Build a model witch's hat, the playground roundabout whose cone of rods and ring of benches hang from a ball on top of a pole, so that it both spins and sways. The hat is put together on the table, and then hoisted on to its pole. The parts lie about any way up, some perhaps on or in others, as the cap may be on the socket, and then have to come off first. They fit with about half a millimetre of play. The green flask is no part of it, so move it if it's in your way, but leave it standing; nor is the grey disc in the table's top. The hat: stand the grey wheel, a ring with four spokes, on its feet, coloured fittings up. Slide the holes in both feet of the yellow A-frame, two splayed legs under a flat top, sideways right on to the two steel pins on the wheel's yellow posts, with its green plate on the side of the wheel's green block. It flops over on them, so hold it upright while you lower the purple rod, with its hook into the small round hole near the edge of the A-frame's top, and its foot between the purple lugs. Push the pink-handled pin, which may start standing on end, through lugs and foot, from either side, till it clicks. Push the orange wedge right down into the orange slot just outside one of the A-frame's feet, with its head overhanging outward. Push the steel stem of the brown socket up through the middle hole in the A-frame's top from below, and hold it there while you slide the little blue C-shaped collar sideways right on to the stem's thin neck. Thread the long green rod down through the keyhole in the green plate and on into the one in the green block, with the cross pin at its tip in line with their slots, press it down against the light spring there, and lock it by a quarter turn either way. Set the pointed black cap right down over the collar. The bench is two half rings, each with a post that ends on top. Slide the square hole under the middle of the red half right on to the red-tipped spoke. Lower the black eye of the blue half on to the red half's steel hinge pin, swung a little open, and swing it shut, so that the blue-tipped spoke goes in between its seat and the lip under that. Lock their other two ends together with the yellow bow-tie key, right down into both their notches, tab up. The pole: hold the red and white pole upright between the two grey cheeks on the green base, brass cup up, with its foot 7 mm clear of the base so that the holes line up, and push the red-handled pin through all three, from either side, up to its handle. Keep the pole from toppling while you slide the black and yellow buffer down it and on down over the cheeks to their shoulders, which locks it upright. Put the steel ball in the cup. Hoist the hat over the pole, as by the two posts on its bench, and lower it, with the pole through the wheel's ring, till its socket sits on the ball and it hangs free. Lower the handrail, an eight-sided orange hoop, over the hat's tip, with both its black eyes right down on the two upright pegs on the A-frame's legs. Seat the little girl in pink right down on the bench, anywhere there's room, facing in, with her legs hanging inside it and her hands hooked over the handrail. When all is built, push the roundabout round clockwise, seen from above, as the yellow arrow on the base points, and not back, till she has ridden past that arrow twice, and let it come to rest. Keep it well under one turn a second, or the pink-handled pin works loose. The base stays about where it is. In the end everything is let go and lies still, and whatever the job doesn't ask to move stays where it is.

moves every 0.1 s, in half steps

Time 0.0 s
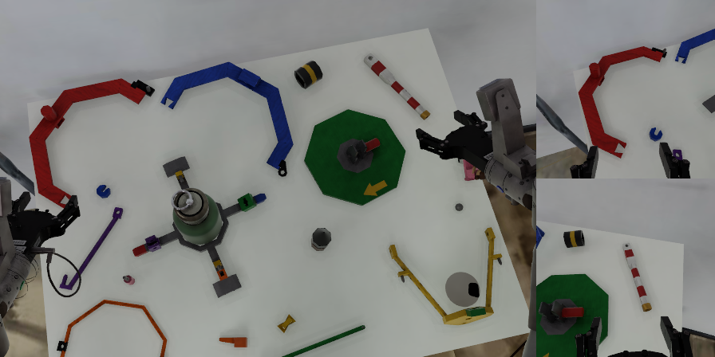C571 R574717348461560570588504547070e602704226 L413716312504559581600501494071e440704188

R487498493502498500500
R474496487502496502500
R450496474503492505500
R437494468505490505500
R444496471506492503500
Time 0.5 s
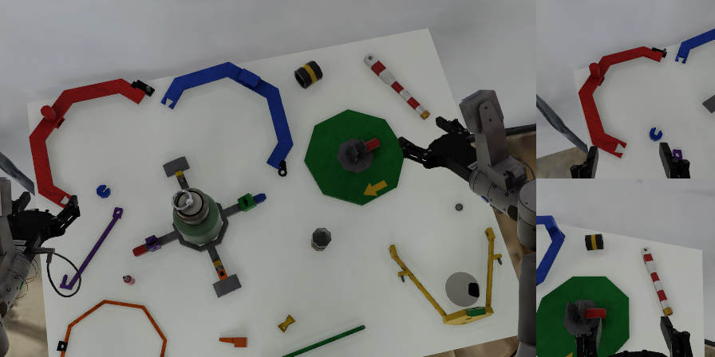C571 R564715343456557569586504551070e599704222 L413716312504559581600501494071e440704188

R444494471506492503500
R437494466505490505500
R434492463505488505500
R435494465505490505500
R433492465507490505500
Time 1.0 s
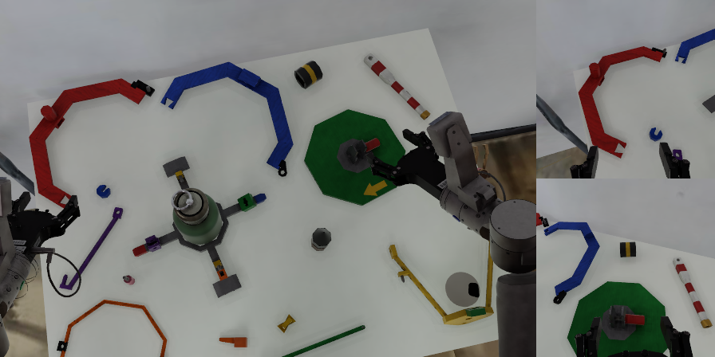C571 R549713336448551568581505559070e595705215 L413716312504559581600501494071e440704188

R433494465505490505500
R434494463505490505500
R434492463507490505500
R434494463505490505500
R433494465505488505500
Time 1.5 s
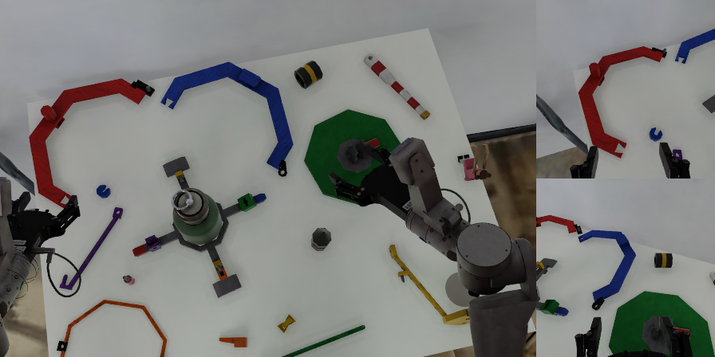C571 R533712327440545566575504566070e591704208 L413716312504559581600501494071e440704188

R433492465505488505500
R435492465505490505500
R433492465507490505500e507494485
R432492463507490505500e512494488
R434494461506488503500
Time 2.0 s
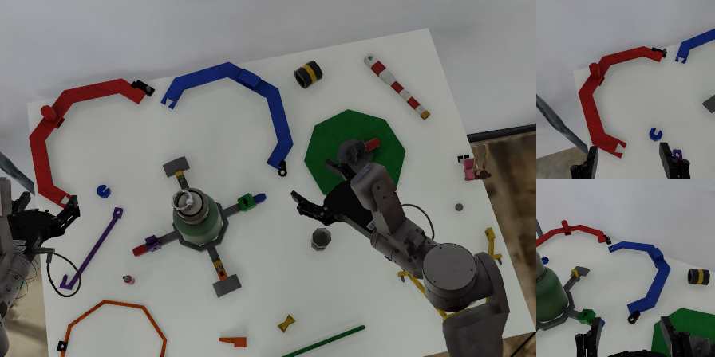C571 R517710319433539563569503572070e591703205 L413716312504559581600501494071e440704188

R434492463505488505500
R433490465505490505500
R434494463505490505500
R434494463505488505500e506500503
R434496463505488505500e507502507
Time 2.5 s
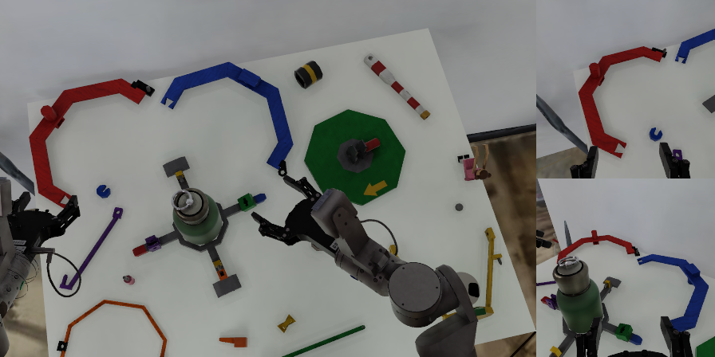C571 R502708311426533559563502578070e590703204 L413716312504559581600501494071e440704188

R435494465505488505500
R435494465505490505500
R437494468506492503500
R444494471504492503500e501506516
R457494480503492505500e506506520
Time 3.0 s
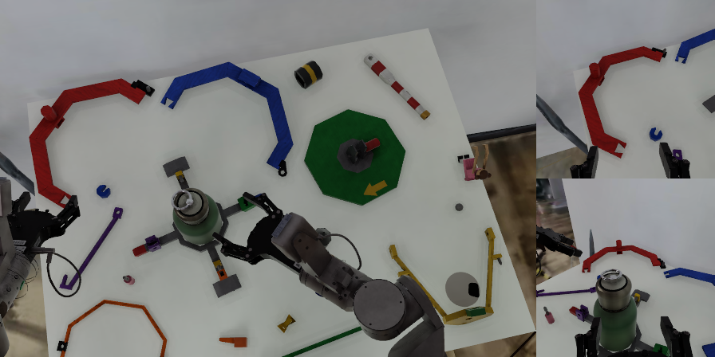C571 R487706303421528554556501583070e589704205 L413716312504559581600501494071e440704188

R465500491504494503500
R471504501
R475502503
R479502504502498500500e499506524
R481502503e505506525
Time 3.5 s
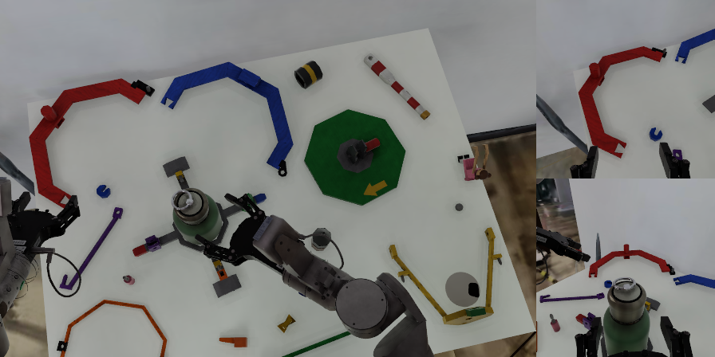C571 R480706303419526552554500584070e587705209 L413716312504559581600501494071e440704188

R485502501
R485502503
R487506506
R488504508
R493502505e505502517
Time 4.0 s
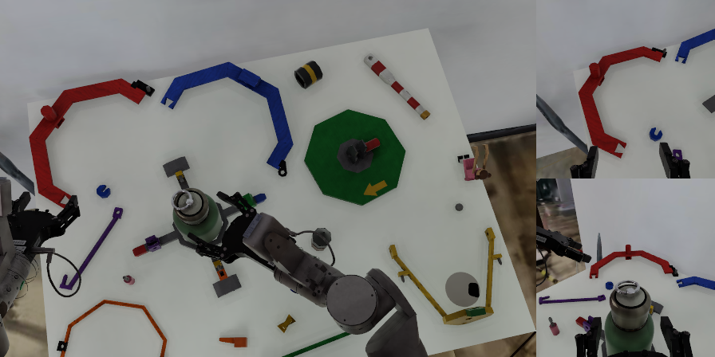C571 R477707304418526552554500584070e586706212 L413716312504559581600501494071e440704188

Re510502514
hold
hold
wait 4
R489504506
R479508512
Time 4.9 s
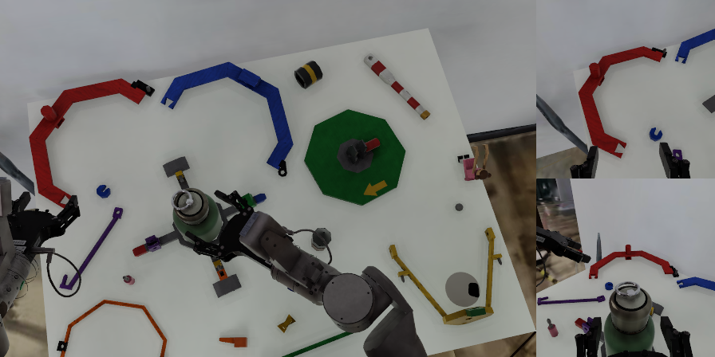C571 R476708304418526552553500585070e587706215 L413716312504559581600501494071e440704188

R479504514
R483502513
R486500511e501504527
R486500510e505504527
R489502506
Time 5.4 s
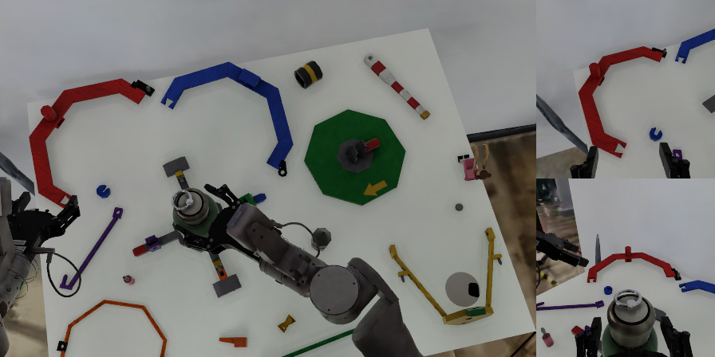C571 R472709307418526552554500584070e585707220 L413716312504559581600501494071e440704188

R489504506500498500492
R488502508500500502492
R491498506500500502495
R493498503e507500518
R496498501500500500460e509500516
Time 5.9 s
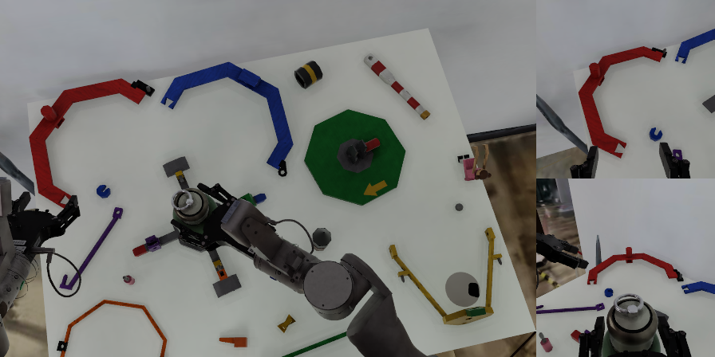C571 R470709308418526551553501585057e584708222 L413716312504559581600501494071e440704188

R500500500502500498460
R500500500502500500460
R500500500500500500460
R500500500500500500460
R500500500500500500460
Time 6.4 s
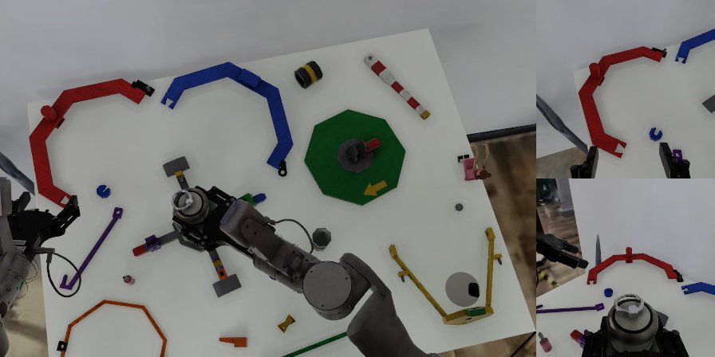C571 R470709308418526551553500585050e584708223 L413716312504559581600501494071e440704188

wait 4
R500484500
R500470500
R519448518502502502490
R538430536504506503490
R553444551504508503490
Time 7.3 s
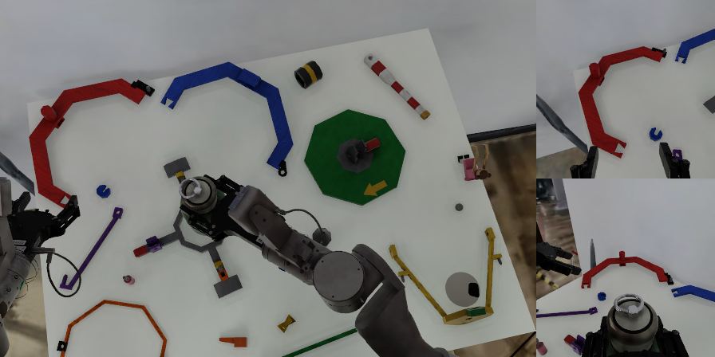C571 R474702312420527553555501583050e585708225 L413716312504559581600501494071e440704188

R553462551502508502490e522498523
R557476554502510500490
R536478533504506501490
R537484531502506500490
R545488539500506502490
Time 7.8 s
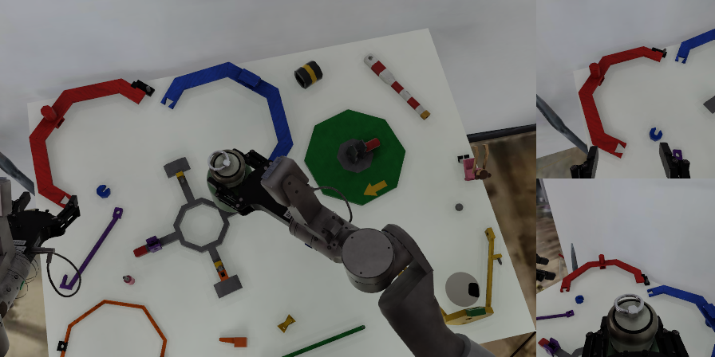C571 R486699322423527557560501580050e589707228 L413716312504559581600501494071e440704188

R559486554502508502490
R536488535504506501490
R536492533502506500490
R545494541502506500490
R561494554502510500490
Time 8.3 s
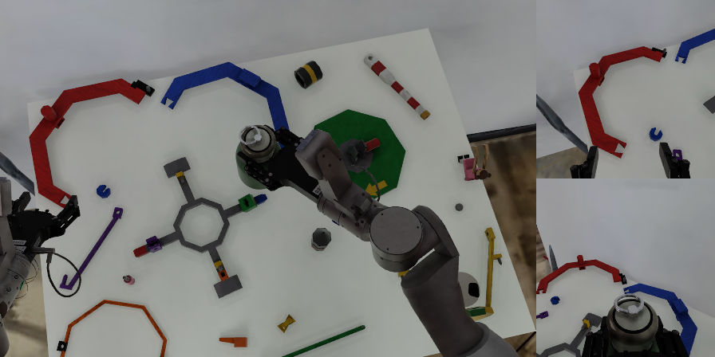C571 R497698332426527562564501577050e592706230 L413716312504559581600501494071e440704188

R536492533502506500490
R536492533502506500490
R545494541502506502490
R561494554502510500490
R536494533502506500490
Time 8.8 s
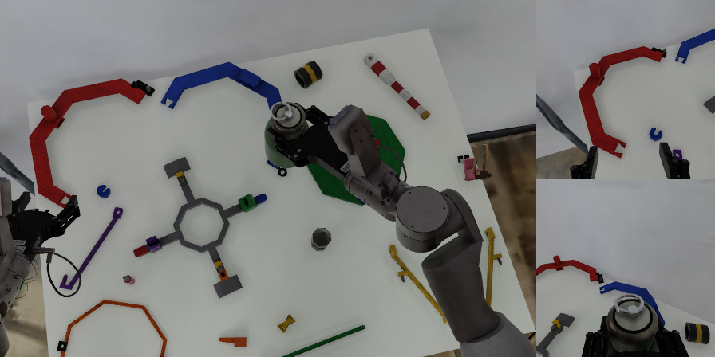C571 R508698341430527566569500572050e595705232 L413716312504559581600501494071e440704188

R534494533502506500490
R545496541502506502490
R561494554502508500490
R536492535
R536492535502506500490
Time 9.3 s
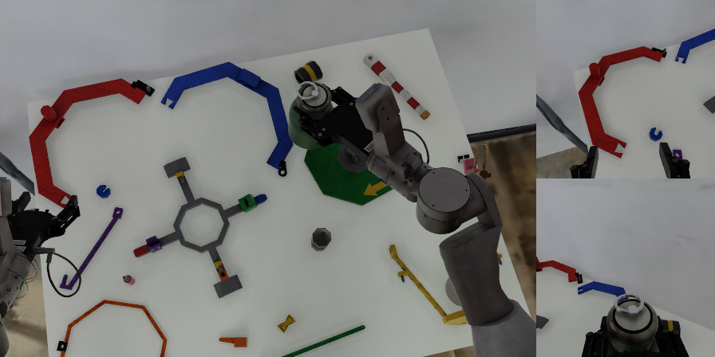C571 R517698350433527569572500569050e597705235 L413716312504559581600501494071e440704188

R545494541502508502490
R561496552502510500490
R536492533
R536492533502506500490
R543494541502506502490
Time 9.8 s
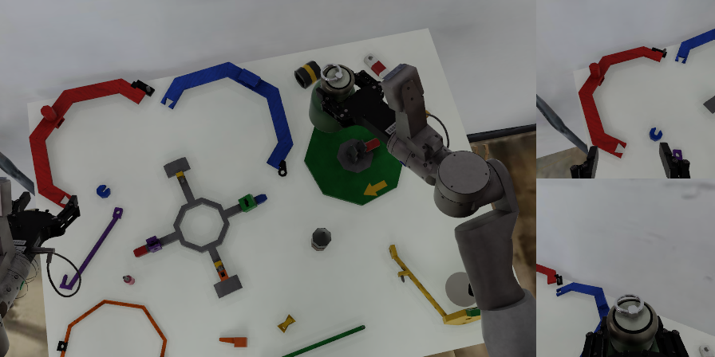C571 R528699359437527573576501565050e598704239 L413716312504559581600501494071e440704188

R559496554502508500490
R538492534
R538492534502506500490e495498513
R545494541502508502490e494498519
R559494554502510502490
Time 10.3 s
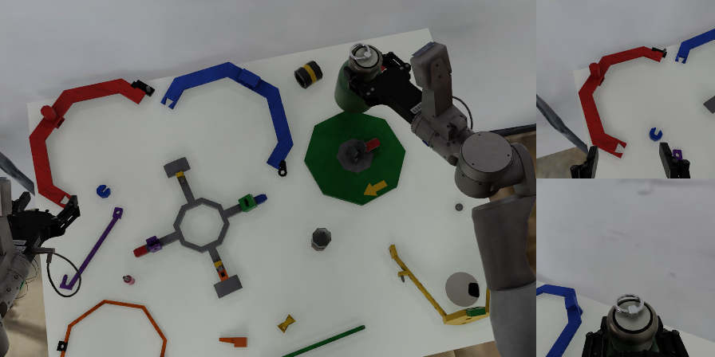C571 R540700369442527577580501560050e599703243 L413716312504559581600501494071e440704188

R534492533
R538492534502506500490
R545496541502506500490
R559496554502510500490
R536492535502506500490
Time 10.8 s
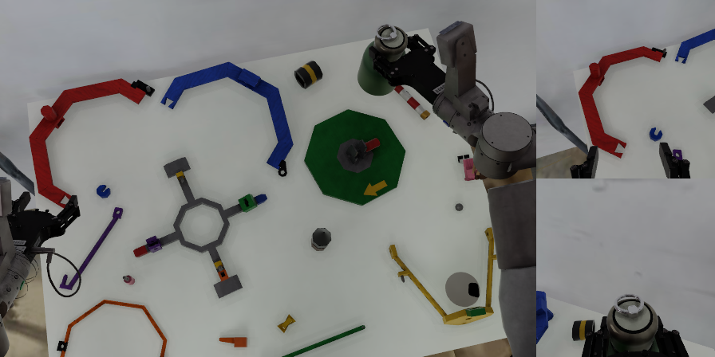C571 R551702379446527580583500556050e600701248 L413716312504559581600501494071e440704188

R534494533502504500490
R545498541504506501490
R561502552502510500490
R536496533502506500490
R536498533502506500490
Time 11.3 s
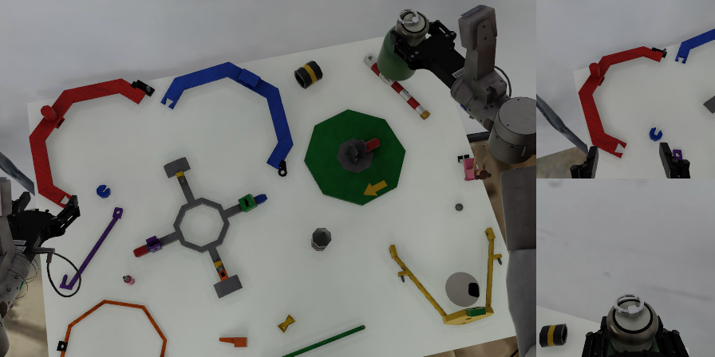C571 R560703387450527582586500552050e601699253 L413716312504559581600501494071e440704188

R541506538502506500490
R547510540502506500490
R538502534502506500490
R528506526
R519508518
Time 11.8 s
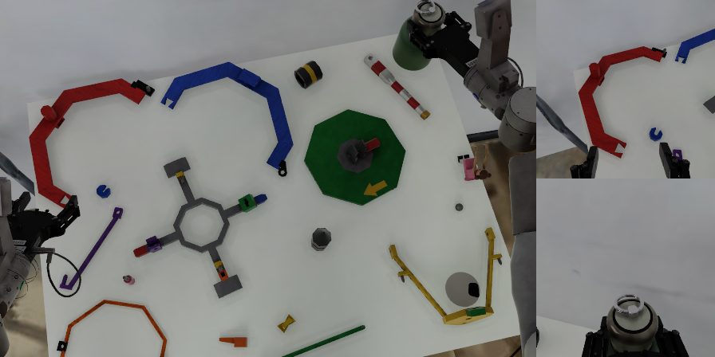C571 R569707395454527585588500548050e602696258 L413716312504559581600501494071e440704188

R512512512
R508508510502502500490
R506504509
R504502509
R501504506
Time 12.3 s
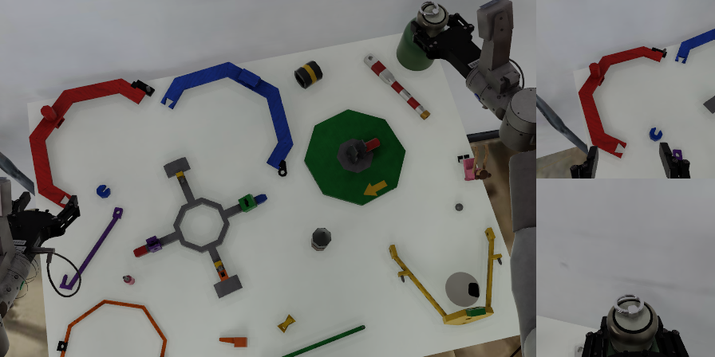C571 R572711397455527585588500547050e601696259 L413716312504559581600501494071e440704188

R499506504
R498506502
hold
R496494501
R496494501
R496494501
R498494502
R498494502
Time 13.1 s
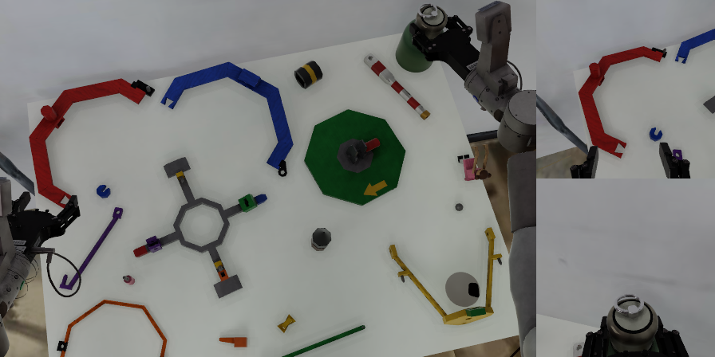C571 R572713397455526585588500547050e601696259 L413716312504559581600501494071e440704188

R498494502
R498496502
R500496502
hold
hold
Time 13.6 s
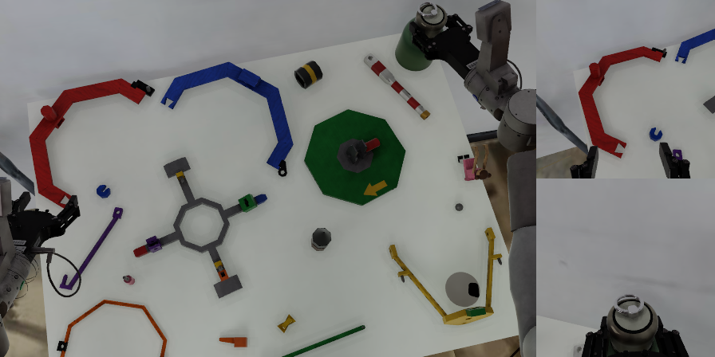C571 R571712397455526585588500547050e601696259 L413716312504559581600501494071e440704188

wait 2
R500504500
R500506500
R500508500
R498506500
R498506500
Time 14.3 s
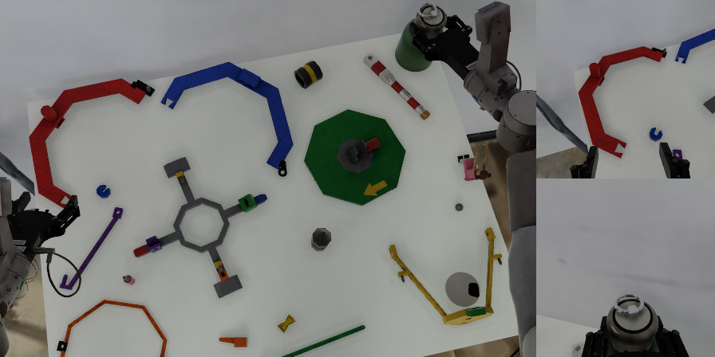C571 R571713397455526585588500547050e601696260 L413716312504559581600501494071e440704188

R498506500
R500508500
R500508500
R498510498
R498512498
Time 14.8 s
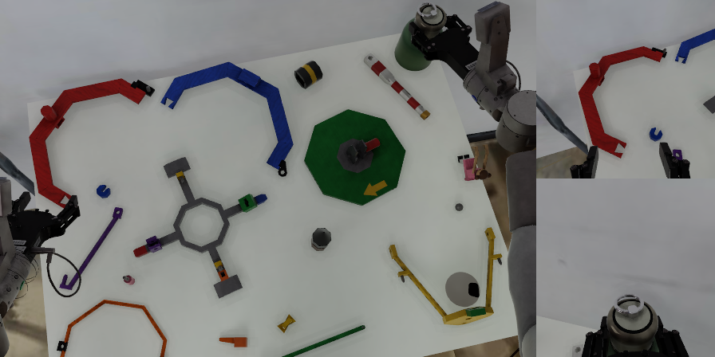C571 R571713397455525585588500547050e601696260 L413716312504559581600501494071e440704188

R498510498
R500510498
R500512498
R500512498
R500510498
R500500500500500500490
hold
R500498500
hold
R500498500500500500515
R500498500500500500515
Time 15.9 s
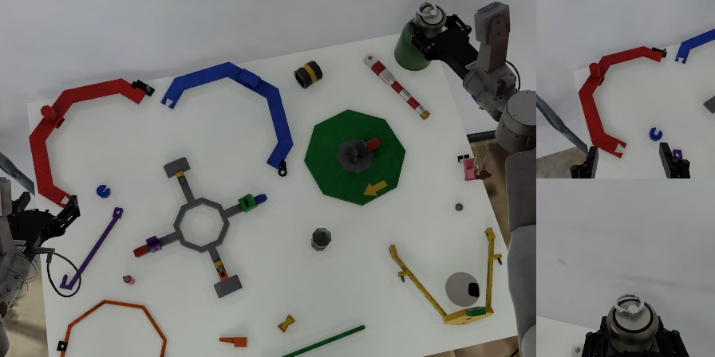C571 R571713397455525585588500547056e600696260 L413716312504559581600501494071e440704188

R500498500500500500514
hold
hold
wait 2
R503496496
R506496491
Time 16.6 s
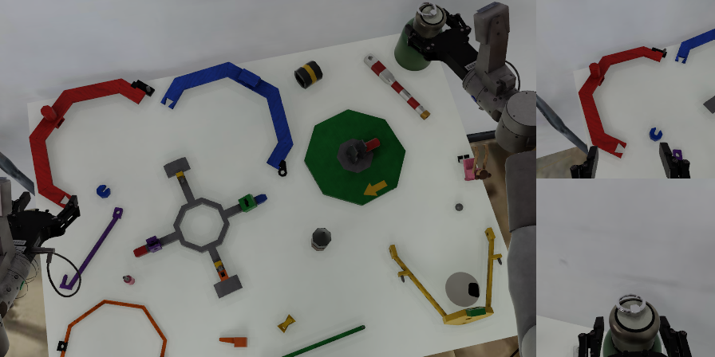C571 R571713397454525585588500547064e600696260 L413716312504559581600501494071e440704188

R511494484500500500505
R516494479500500500505
R513496484
R511498486
R511494486
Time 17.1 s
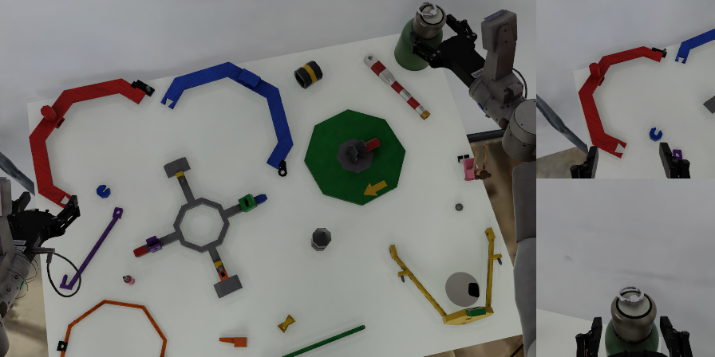C571 R573712393454525585588500547069e603697256 L413716312504559581600501494071e440704188

R511494486
R510494488
R510496488
R510496490
R510496490
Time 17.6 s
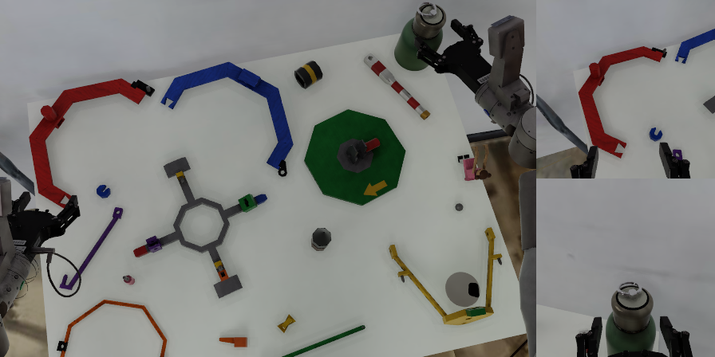C571 R575711390454525585588500547069e604698252 L413716312504559581600501494071e440704188

R507496493
R505498497
hold
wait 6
L507502495500508500500
L516504491498516502500
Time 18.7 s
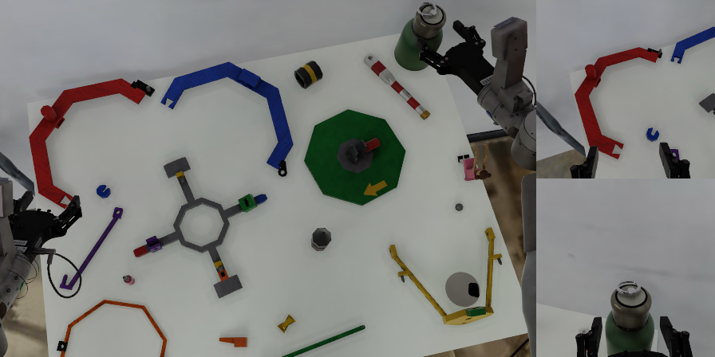C571 R575710389454525585588500547069e605698252 L414715312508559581600501490071e438703187

L526512479495528503463
L540516473493540505463
L545520466491548504475
L550520465491552504493
L548522462491552506500
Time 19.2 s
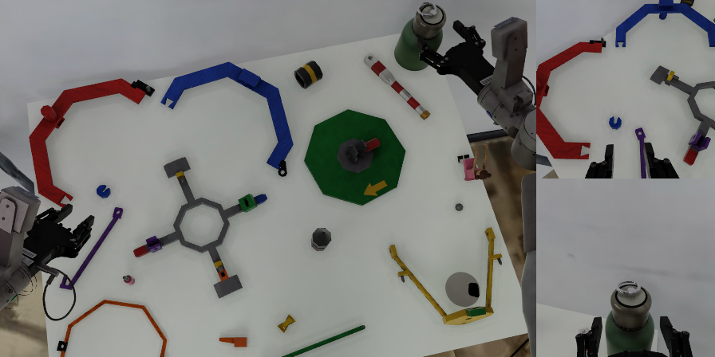C571 R575710389454525585588500547069e605698252 L426718305536563569588502452034e424695183

L550522463491552506500
L550520465491552506500
L549518467493552505500e428438515
L549516467493552505500e426434523
L544522462490552508500
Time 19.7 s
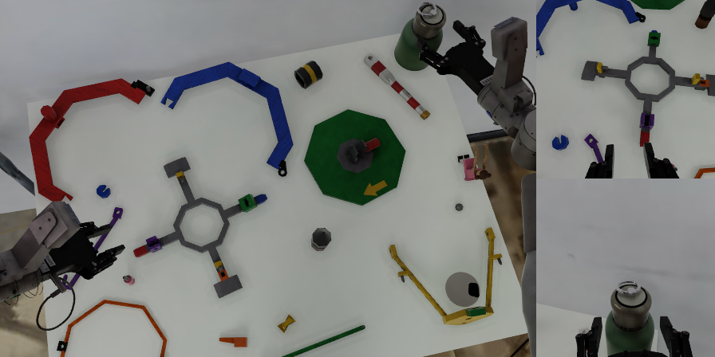C571 R575710389454525585588500547069e605698252 L440723295560569541556501417034e410683186

L547526480493538505500
L541532500497522504500e478480532
L532526504498510500500e478476520
L516522503
L506510503
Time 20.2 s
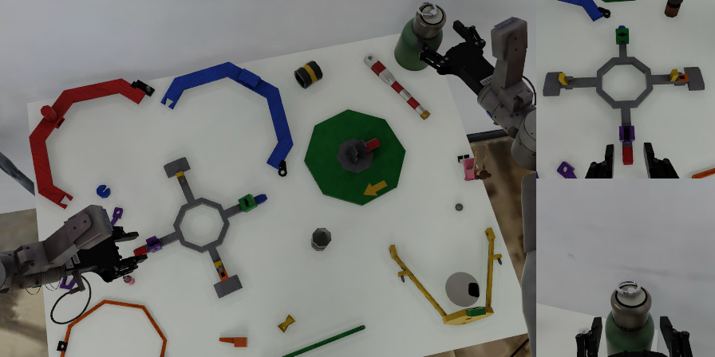C571 R575710389454525585588500547069e605698252 L448728294564571530543499410034e405678192

L502502502e496494501
L500500502
hold
hold
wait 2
L507510503
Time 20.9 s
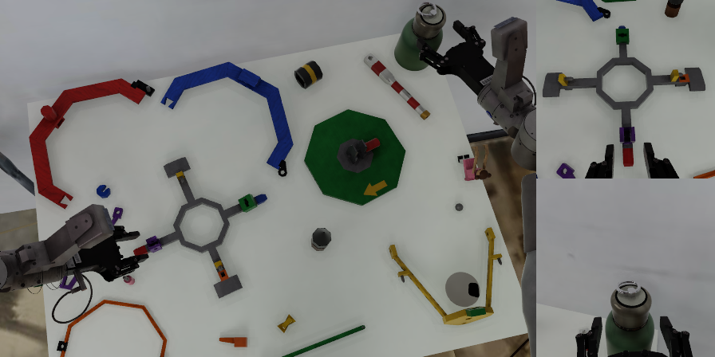C571 R575710389454525585588500547069e605698252 L448729295564571530543500410034e404678192

L515518509502500502500
L521520508
L519514506e490488510
L513512505e486482511
L506514501
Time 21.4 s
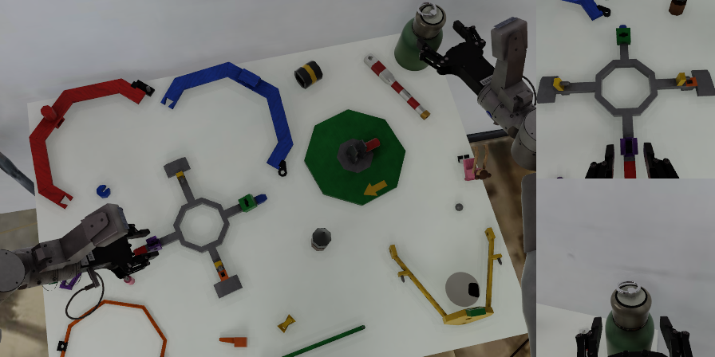C571 R575710389454525585588500547069e605698252 L452733296563571531543501410034e404677194

L509512504
L511510504500500500493
L511508504500500500493e496494509
L507506503500500500495e492490509
L502506500
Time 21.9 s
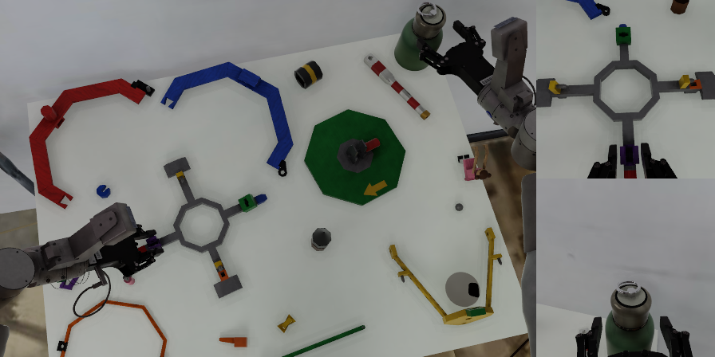C571 R575710389454525585588500547069e605698252 L453735297563571531543501410028e403677195

L502502500498500500472
L502500500498500500473
L502500500500500500481
L502500498500500498481
L502500498500500498481
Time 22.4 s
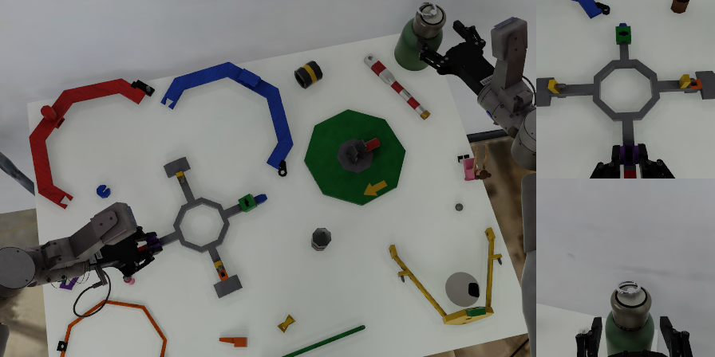C571 R575710389454525585588500547069e605698252 L453735297563571531543501410020e403677196

hold
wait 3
L500486500
L500472500
L502462523502508502490
L505462546502516502490
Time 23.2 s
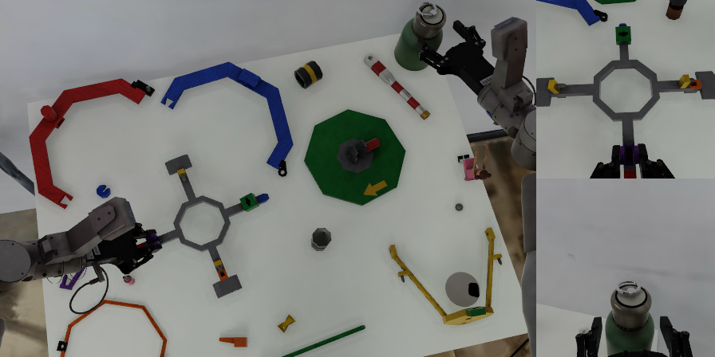C571 R575710389454525585588500547069e605698252 L454730299564571527540500408020e403676199

L508472565502520500490
L508486563502520500490e503494588
L506492554502516500490e499482577
L500496541502512502490
L503504529500508500490
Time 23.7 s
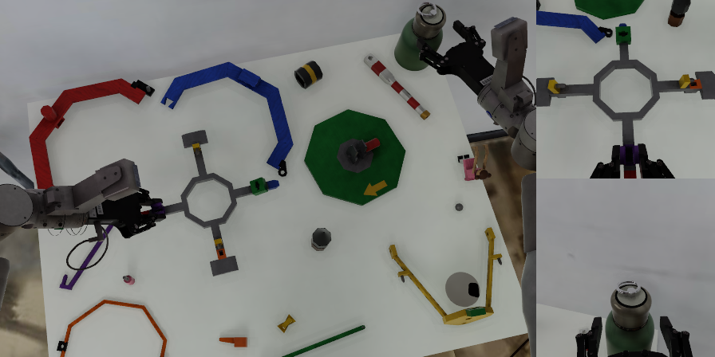C571 R575710389454525585588500547069e605698252 L456728311568571519526500403020e404676216

L502512521500506500490
L501514516e495480526
L502512513500504500490e490474522
L494512509
L495512507
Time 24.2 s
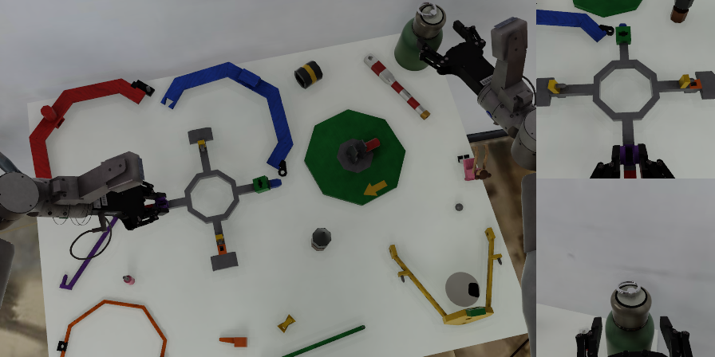C571 R575710389454525585588500547069e605698252 L456731314568571516523500403020e404674221

L499512504
L500512502e493484507
L500508500e491482504
L492504498
L496500501
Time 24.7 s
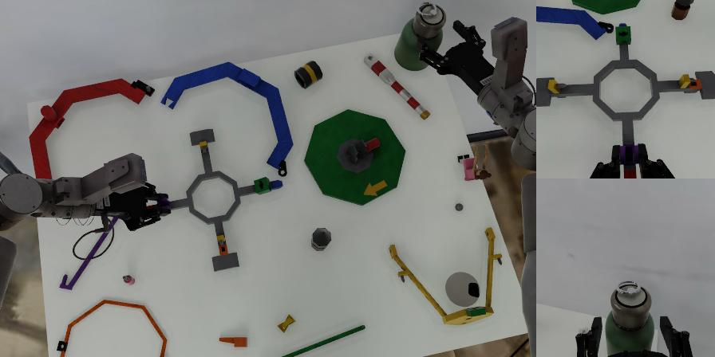C571 R575710389454525585588500547069e605698252 L457733314569571516522500403020e404672222

L495498503
L498498502
L498498502
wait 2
L498504502
L498508502
L500510500
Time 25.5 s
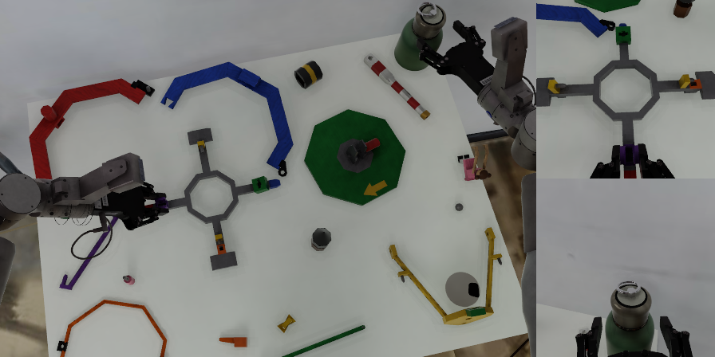C571 R575710389454525585588500547069e605698252 L456734314568571516523500403020e403672223

L502508500
L502508498e493484507
L502508498e491480506
L494504499
L496500501
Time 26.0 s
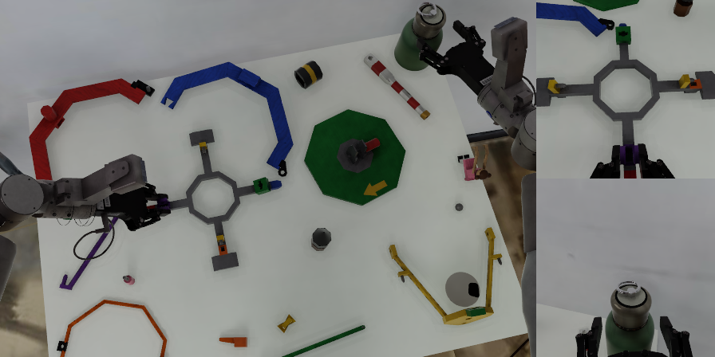C571 R575710389454525585588500547069e605698251 L456735314568571516523500403020e402670223

L498502500
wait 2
R506486491
R510472481
R512468445499494496460
R512476415495488493460
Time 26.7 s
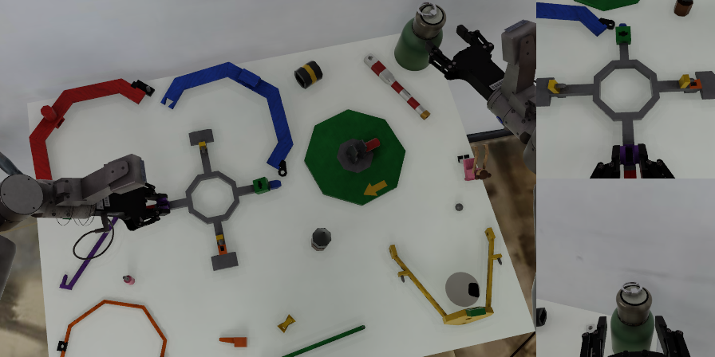C571 R577705382452526584587499550048e609697246 L456735314568571516523500403020e402670223

R511494390492484490466
R507508377490480488485
R508516373489474486495
R512518374487472483500
R517518379487472481500
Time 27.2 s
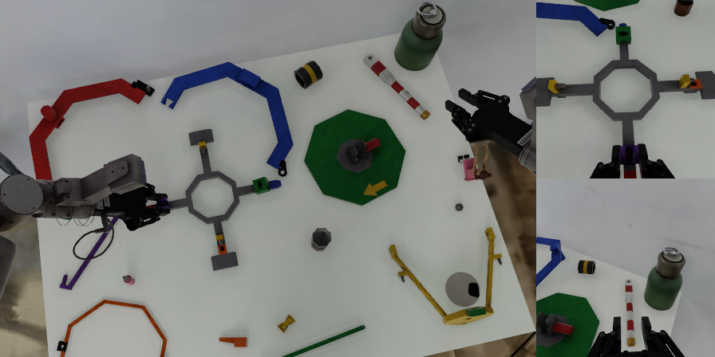C571 R578706352439539569574496568024e622691226 L456735314568571516523500403020e402670223

R517518379485468481500
R519518381484466479500
R520516384486466479500
R518516383486466479500e535446454
R520518384484466479500
